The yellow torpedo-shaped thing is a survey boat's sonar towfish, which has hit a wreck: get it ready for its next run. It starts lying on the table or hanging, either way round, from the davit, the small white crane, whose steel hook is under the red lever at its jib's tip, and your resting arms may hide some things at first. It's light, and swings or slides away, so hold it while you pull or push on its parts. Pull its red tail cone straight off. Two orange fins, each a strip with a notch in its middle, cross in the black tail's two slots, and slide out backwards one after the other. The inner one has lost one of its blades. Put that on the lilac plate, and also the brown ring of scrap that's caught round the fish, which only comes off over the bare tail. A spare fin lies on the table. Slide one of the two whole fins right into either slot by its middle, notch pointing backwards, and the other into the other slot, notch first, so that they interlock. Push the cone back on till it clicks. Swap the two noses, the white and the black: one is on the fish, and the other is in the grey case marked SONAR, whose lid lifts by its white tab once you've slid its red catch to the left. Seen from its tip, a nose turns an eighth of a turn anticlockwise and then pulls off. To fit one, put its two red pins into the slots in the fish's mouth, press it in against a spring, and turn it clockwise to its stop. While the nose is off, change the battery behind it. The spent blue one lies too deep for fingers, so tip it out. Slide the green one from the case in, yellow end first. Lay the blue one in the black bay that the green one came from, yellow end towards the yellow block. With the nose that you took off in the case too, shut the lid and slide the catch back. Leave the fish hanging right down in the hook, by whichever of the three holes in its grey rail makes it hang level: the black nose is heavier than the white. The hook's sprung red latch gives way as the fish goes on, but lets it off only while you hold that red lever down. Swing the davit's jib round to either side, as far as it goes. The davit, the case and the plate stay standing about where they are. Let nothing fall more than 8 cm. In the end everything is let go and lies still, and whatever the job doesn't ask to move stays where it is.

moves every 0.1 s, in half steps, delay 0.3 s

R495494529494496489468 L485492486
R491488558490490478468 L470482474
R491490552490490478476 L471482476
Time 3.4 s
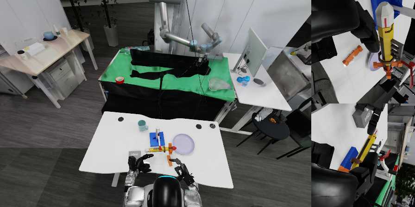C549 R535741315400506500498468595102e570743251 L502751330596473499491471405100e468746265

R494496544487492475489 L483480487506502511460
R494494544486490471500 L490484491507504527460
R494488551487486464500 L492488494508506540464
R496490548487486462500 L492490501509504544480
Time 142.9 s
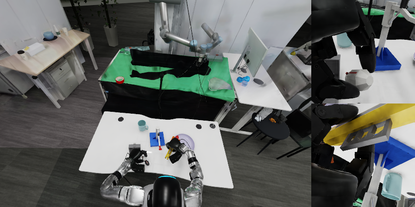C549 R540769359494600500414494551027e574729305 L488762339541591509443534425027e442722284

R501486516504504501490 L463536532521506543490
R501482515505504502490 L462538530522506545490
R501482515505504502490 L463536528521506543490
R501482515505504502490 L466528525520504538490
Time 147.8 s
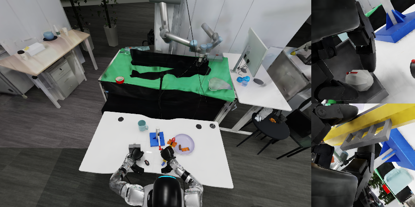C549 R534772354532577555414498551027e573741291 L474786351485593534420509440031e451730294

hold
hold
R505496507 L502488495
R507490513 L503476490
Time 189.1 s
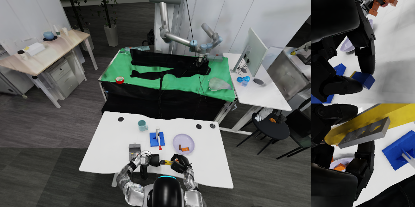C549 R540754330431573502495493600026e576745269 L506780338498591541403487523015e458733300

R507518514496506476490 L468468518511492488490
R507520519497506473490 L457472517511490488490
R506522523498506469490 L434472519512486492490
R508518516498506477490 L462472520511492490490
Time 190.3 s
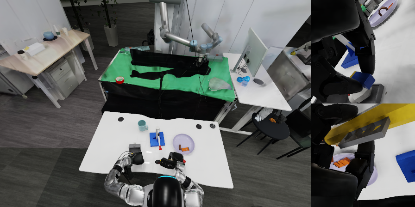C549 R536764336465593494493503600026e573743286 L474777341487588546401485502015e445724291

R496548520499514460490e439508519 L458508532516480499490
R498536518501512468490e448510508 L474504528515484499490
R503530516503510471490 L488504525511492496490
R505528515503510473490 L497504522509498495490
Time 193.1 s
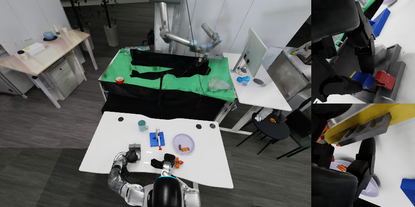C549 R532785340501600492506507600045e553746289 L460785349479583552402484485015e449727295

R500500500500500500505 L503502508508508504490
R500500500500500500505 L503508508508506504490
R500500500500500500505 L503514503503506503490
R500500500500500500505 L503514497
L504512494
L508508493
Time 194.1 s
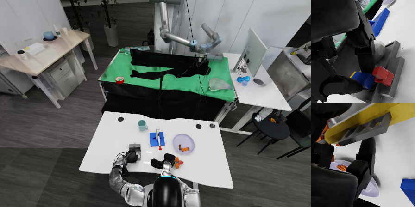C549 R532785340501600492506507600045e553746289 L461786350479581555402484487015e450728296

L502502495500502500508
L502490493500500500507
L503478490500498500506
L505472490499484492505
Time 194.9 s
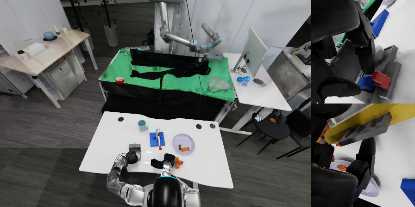C549 R532785340501600492506507600046e553746289 L461784346477582552403485480020e447727291

L506482506505486490500e494492494
L502490506503496497500
hold
L506500498
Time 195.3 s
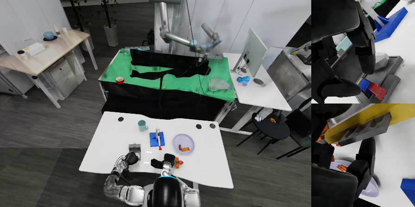C549 R532785340501600492506507600046e553746289 L462782344477584548407495464021e445727286

hold
hold
hold
hold
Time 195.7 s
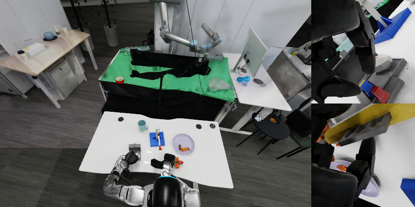C549 R532785340501600492506507600046e553746289 L463781344477584549407496463021e445726286

hold
R500486500 L498484505496484495540
R499472503 L498470511492470488540
R499460503 L502456518490460484540
R496460501 L503454522492458482540
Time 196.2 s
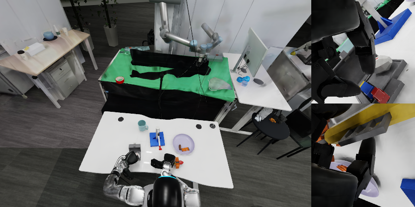C549 R532785340501600492506508600046e553746289 L463781344476584548408496462024e445726286

R520452495503492508500 L503454522492458482534
R539444491505482513500 L502456523490458482525
R555438487505478515500 L501460521492462484516
R545440482503476520500 L503466520493468486511
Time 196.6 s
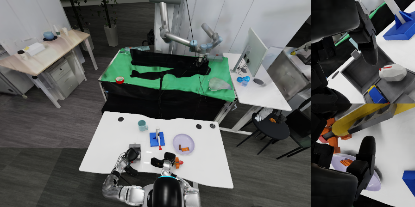C549 R532778341501600492506508600046e556745291 L463775347474589537418500443062e444725285

R550444485502478518500e579484466 L505470520495472487508
R556446485502480518500 L505472520495472487506
R560444490503482516500 L505474520495472487505
R562442491503484516500 L503474522495472487505
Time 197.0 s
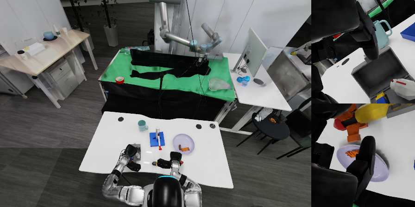C549 R544768337495600494492505600046e573742288 L463769350474594524434502425078e444725285

R559440488503484516500 L503476522495472487500
R561438487503484514500 L503476522495472487500
R559438488503484514500 L503478522496472489500
R537454496504490511500 L504478524493468487500
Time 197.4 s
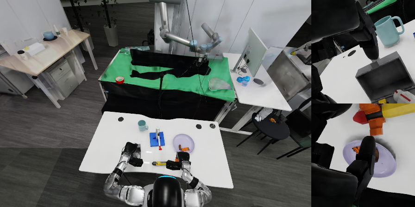C549 R553761335489599493482505598046e584737281 L463766352477596517446502416079e445727287

R518470502505496507500 L505480528492464484500
R506484506 L505484532493460481500
R510492505 L501492534493458481500
R510494505 L501506538493456481500
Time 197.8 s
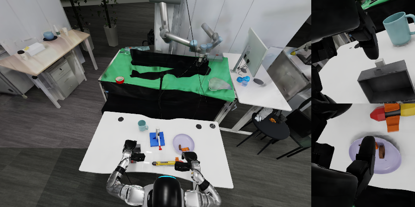C549 R561754332483598492473504596046e592731275 L464763356482598508462501407079e448729290

R510494505 L501516540494456483500
R508496504 L500526532495466487500
R507498502 L498528524498478494500
R504500501 L498526520501488497500
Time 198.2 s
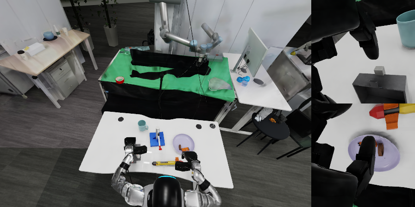C549 R561753332483598493473502596046e592731275 L466762362494600500486500401080e453731297

L504518518504492499500
L505512515504494499500
L506508517504494499500
L506506517504496499500
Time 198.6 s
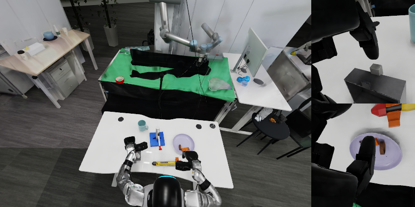C549 R562752333483598494474502596046e593730275 L466768365500600497501497400080e459733301

L506506517504496499500
L507506514504496501500
L509502514
L508496510
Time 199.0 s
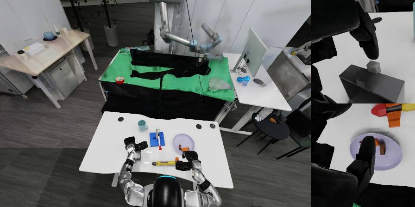C549 R562752333483598493474502596046e593730275 L466771367502600497507496400080e462734302

L506492511
L508490510504504501500
L508490510504504501500
L510490509505504502500
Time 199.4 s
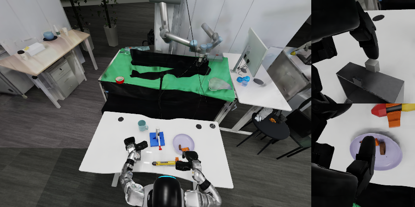C549 R562752333483598493474502596046e593730275 L466773367503600497509497400080e463734303

L506492506
L504494505
L503498503
hold
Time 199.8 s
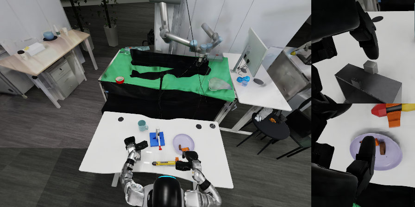C549 R562752333483598493474502596046e593730275 L466772368503600498509498400080e463734303

hold
hold
hold
L504510488
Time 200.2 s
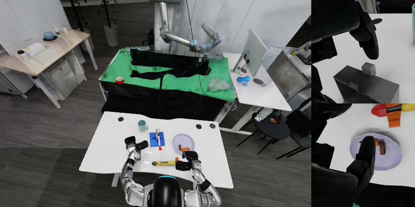C549 R562752333483598493474502596046e593730275 L467772368503600499508499400080e463734303

L508520474501502502500
L510504461505502502500
L508482455509502501500
L508474444511500500500
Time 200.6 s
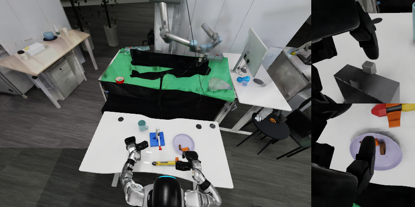C549 R562752333483598493474502596046e593730275 L467773367502600499508498400080e463735302

L507476440513500500500
L506482439513500500500
L505486441515500499500
L503494442515498499500
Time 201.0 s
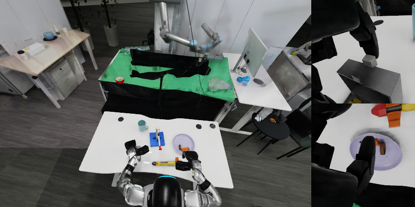C549 R562752333483598493474502596046e593730275 L468771358500600505506505400080e459738292

L503500442515498501500
L502508444515498501500
L502514446515498501500
L502522451515498501500
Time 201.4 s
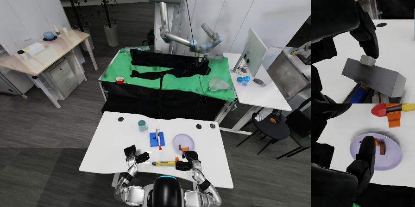C549 R562752333483598493474502596046e593730275 L469771348501599511506511401080e457740282

L502528451515500501500
L503532459513500500500
L503532467510500499500
L501526478
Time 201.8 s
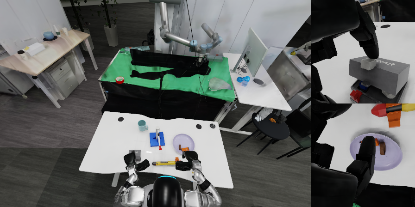C549 R562752333483598493474502596046e593730275 L470774339500598519507519402080e458742271

L501528478
L499528479499500498500
L500528481
L499520485
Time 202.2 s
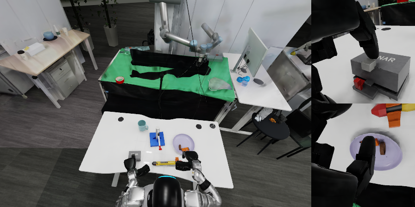C549 R562752333483598493474502596046e593730275 L470778335499596526506526404080e460742265

L500512487
L500492487
L500474487
L498476488
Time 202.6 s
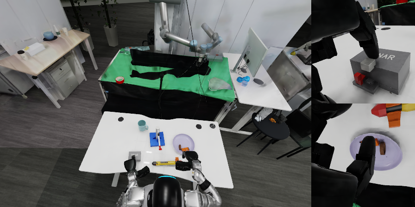C549 R562752333483598493474502596046e593730275 L470780334499596528505528404080e460742264

L497488491
L496500489
L496504489
L497504491
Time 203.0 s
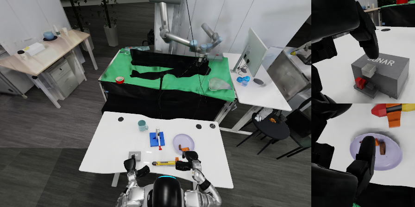C549 R562752333483598493474502596046e593730275 L471777334500596527506527404080e459742264

L497504491
L497502492
L498502494
hold
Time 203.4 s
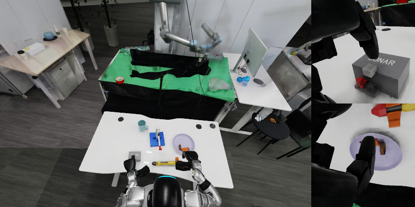C549 R562752333483598493474502596046e593730275 L471777333500596527506527404080e459742263

hold
hold
hold
L483496523511500500500
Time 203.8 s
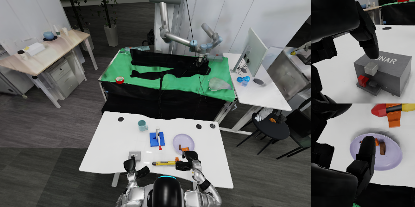C549 R562752333483598493474502596046e593730275 L470777332500597526507526404080e459742264

L464492549520500502500
L463494547517500500500
L460496550516500499500
L458494555520500497500
L461494547518500496500
L468508535514500497500
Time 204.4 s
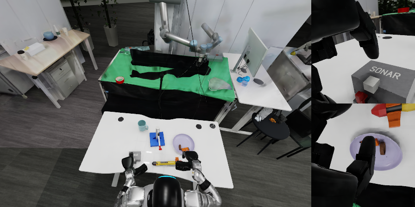C549 R562752333483598493474502596046e593730275 L465776340498593536505536407080e458741267

L471516531512500498500
L483530523508500497500
L493542509
L509532501
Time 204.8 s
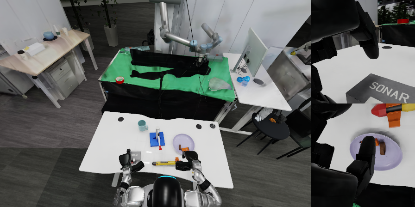C549 R562752333483598493474502596046e593730275 L460776347498589545503545411080e457741271

L522518501
L529504505
L530498507
L532498506
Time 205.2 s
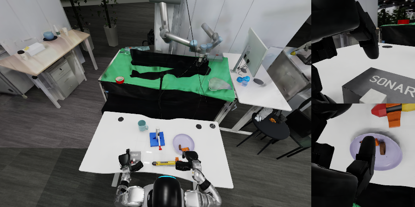C549 R562752333483598493474502596046e593730275 L459781348498588547504547412080e459743274

L534496505
L525498506
L515498505
L506482498
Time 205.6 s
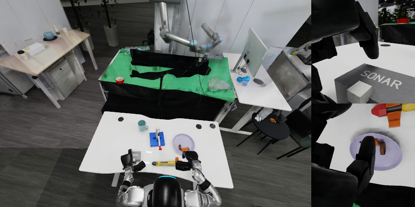C549 R562752333483598493474502596046e593730275 L463781348498589546505547412080e461744274

L504466492
L512462479492500494500
L522468471483500493500
L532476463474502492500
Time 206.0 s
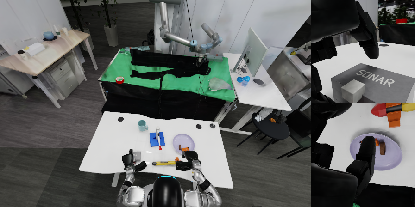C549 R562752333483598493474502596046e593730275 L465779347499589546504546411081e461744273

L536484464474502492500
L535490467477502493500
L522494478485502495500
L519496481488502496500
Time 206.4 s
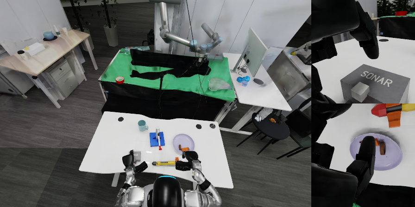C549 R562752333483598493474502596046e593730275 L468776342502593536505536407081e459743269

L517498483488502496500
L519498483488502496500
L516498484489502498500
L514498485490502497500
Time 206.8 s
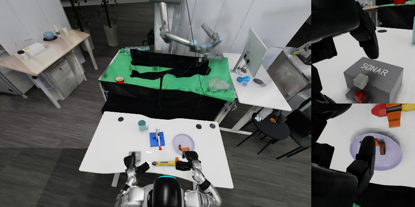C549 R562752333483598493474502596046e593730275 L472774338505596527506526404081e459742268

L514498487490502497500
L514498487490502497500
L513498489491500499500
L509498495
